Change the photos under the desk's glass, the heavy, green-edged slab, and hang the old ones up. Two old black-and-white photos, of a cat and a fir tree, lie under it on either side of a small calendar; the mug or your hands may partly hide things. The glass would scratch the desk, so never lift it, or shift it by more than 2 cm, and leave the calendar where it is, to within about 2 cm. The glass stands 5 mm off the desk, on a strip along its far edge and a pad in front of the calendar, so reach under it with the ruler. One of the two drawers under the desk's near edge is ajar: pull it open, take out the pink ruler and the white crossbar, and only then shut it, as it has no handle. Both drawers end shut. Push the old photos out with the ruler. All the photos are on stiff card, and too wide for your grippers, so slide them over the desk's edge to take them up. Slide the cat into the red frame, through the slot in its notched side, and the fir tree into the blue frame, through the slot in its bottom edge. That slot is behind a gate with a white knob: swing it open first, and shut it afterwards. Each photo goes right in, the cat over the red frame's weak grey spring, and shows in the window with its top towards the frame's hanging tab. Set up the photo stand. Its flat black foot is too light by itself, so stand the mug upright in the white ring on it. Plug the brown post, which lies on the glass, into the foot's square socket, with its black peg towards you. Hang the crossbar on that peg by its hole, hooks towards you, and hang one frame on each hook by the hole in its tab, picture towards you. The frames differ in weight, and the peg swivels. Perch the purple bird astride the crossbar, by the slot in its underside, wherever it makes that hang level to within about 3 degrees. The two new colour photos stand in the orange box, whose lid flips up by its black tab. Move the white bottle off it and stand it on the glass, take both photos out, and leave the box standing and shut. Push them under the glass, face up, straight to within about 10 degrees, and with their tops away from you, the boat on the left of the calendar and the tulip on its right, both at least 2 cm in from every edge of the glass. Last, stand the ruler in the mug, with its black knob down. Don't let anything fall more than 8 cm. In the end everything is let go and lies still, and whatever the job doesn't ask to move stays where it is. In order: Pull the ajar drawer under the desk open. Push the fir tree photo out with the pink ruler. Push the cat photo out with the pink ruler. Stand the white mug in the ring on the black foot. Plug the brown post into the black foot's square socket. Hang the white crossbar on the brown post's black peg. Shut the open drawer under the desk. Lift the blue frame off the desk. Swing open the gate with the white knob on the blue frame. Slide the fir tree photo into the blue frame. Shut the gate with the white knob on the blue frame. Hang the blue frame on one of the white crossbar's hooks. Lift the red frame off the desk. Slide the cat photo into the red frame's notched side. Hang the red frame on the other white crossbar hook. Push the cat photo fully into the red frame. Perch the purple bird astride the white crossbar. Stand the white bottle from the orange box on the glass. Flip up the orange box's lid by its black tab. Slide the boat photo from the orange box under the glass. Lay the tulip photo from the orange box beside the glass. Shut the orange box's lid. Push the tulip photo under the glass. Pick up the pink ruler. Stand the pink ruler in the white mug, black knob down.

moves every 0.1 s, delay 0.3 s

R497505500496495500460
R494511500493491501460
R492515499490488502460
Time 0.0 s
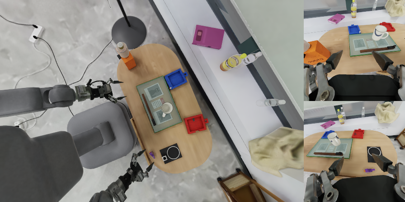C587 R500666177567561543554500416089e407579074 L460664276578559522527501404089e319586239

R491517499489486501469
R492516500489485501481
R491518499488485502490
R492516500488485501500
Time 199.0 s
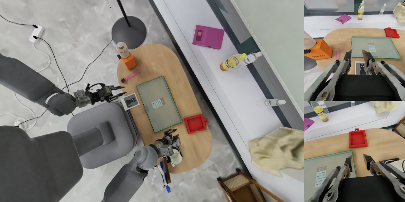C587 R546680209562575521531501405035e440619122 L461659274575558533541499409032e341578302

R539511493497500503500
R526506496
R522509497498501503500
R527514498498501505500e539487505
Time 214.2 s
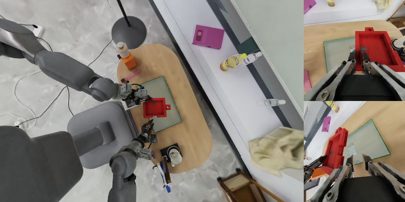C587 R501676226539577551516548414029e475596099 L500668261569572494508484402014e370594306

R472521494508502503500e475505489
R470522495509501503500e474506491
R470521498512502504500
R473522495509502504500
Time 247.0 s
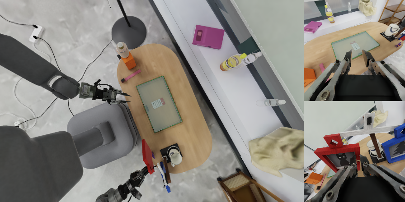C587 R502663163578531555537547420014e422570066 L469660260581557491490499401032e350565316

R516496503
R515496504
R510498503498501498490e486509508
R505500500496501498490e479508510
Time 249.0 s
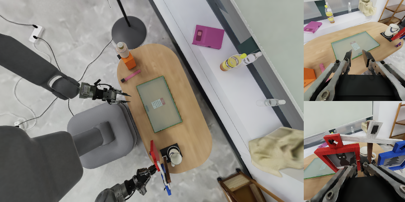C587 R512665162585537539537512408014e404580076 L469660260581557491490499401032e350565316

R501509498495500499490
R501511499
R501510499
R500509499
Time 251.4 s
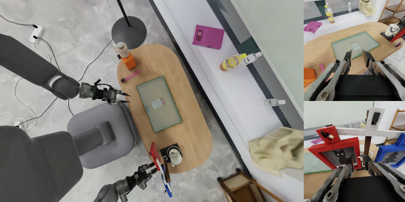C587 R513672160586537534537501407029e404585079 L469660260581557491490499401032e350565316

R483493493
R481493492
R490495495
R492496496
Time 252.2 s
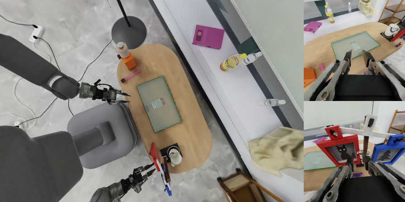C587 R506669158586537534537501407029e401579077 L469660260581557491490499401032e350565316

R494496496
R494496496
R495497497
R498498498
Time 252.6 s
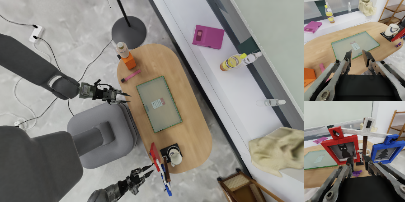C587 R503668157586538534537501407029e399577076 L469660260581557491490499401032e350565316

R500498498
R501498499
Re496501502
hold
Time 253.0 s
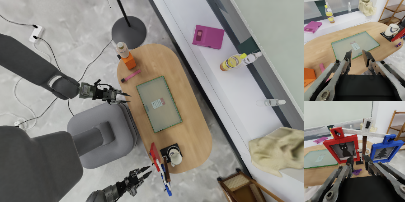C587 R501667156586538534537501407029e398575075 L469660260581557491490499401032e350565316

hold
hold
hold
hold
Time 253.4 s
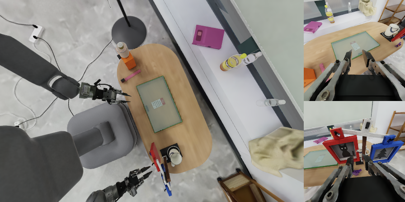C587 R501667156586537534537501407029e398575076 L469660260581557491490499401032e350566315

hold
L503506486500503500500
L507512473500506500500
L507511475499505500500
L507512477500505499500
L508514471500507499500
L508516467499507500500
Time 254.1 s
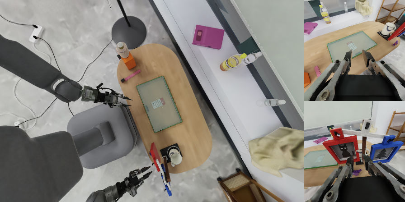C587 R501666156586537534537501407029e398575076 L470662253581557487484499401032e350571313

L506510481500504500500
L506511480500504499500
L507514472500506499500
L508516466499507500500
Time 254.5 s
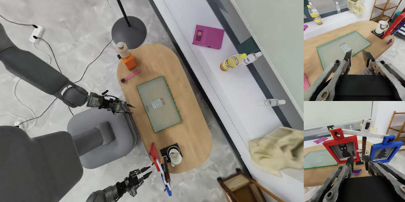C587 R501666156586537534537501407029e398575076 L473666242580556479476499403032e353580309

L506511479499505500500
L506511480500505500500e503517487
L508514473500506499500e506521483
L509515467499506499500
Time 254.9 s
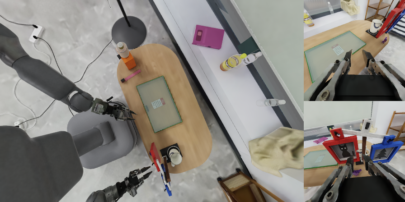C587 R501666156586537534537501407029e398575076 L476671232579555472468498405032e356588305

L505512480500504500500
L506511480500505500500
L508513473500507499500
L509515466499507499500
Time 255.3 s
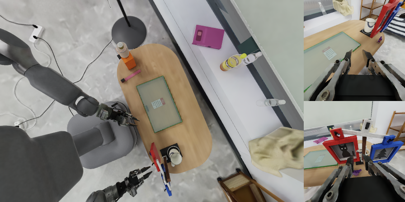C587 R501666156586537534537501407029e398575076 L479675221577554466460498408032e359596299

L505511479500504500500
L506511479500505500500
L508514472500507500500
L509515467500507499500e515519480
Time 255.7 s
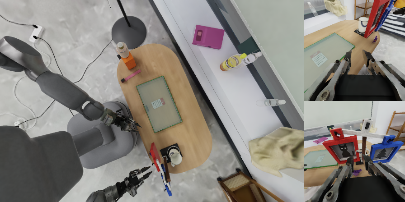C587 R501666156586537534537501407029e398575076 L482680210574553459453498412032e364602295

L505511479500504499500e508512485
L506512480500504500500
L507515473500507500500
L509514466499508499500
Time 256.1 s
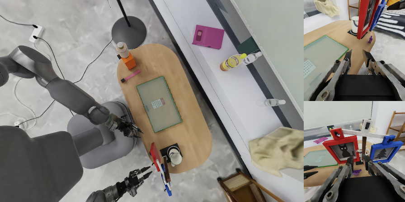C587 R501666156586537534537501407029e398575076 L485684200571552453445499416032e370607290

L506511480500504500500
L506512479500504500500
L507513473500506499500
L508513471500507499500
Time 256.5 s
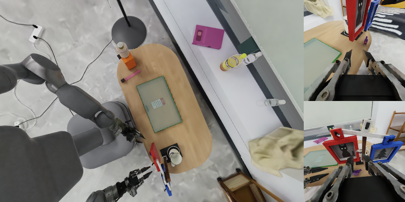C587 R501666156586537534537501407029e398575076 L488689189567551447439499421032e376612284

L506512479500505500500
L505510484500504500500e510507486
L503508485500504500500e507506487
L504506488
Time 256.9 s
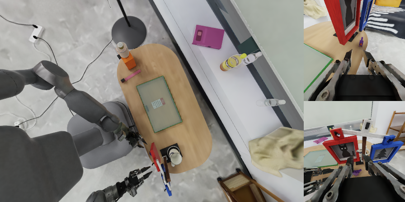C587 R501666156586537534537501407029e398575076 L491693179563551442433499426032e382616279

L503505490500502500500
L503504492
L503504493
L502503492500502499500
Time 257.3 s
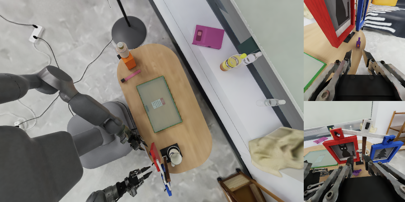C587 R501666156586537534537501407029e398575076 L492696174561551439430499429032e385618275

L502503491
L503504493500502500500
L501502495
L502500498
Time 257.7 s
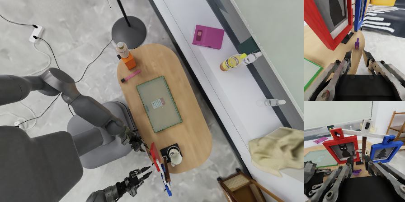C587 R501666156586537534537501407029e398575076 L493697171560550438428499430032e387618273

hold
hold
hold
hold
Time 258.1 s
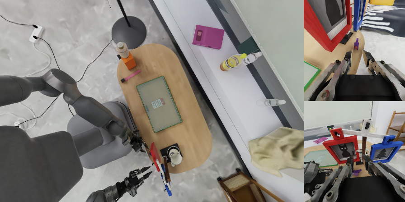C587 R501666156586537534537501407029e398575076 L493697170559550437427499431032e389619272

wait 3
L505505494500499500500
L511510488
L513511486501498500500
L511511491
L507510493
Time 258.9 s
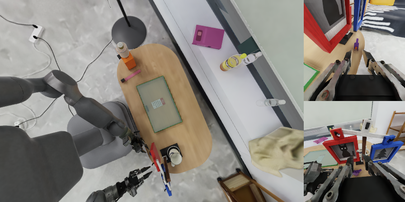C587 R501666156586537534537501407029e398575076 L495699168559550437428499431032e390619270

L505507497
L504505498500499500500
L504505496
L505505496
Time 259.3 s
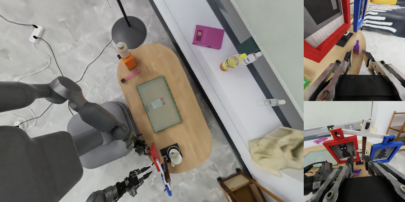C587 R501666156586537534537501407029e398575076 L499702164560551438429499430032e394621264

L505505497e509500498
L505504497500499500500e510499499
L504504496
L502503497
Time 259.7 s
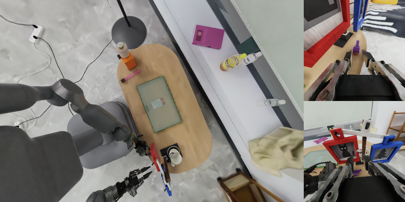C587 R501666156586537534537501407029e398575076 L501704162561550438429499429032e396621262

L501502500
hold
hold
hold
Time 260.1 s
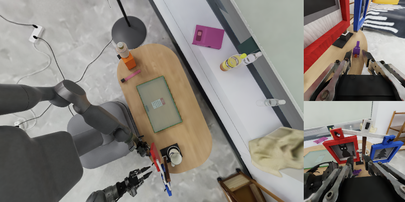C587 R501666156586537534537501407029e398575076 L502705160561550439430499429032e399621261

R491496488498497503500 L501500500501499499469
R482493477497494506500 L500500500501499499469
R484494479497494505500 L498500499500500500478
R484493479496494505500 L498500499499500501484
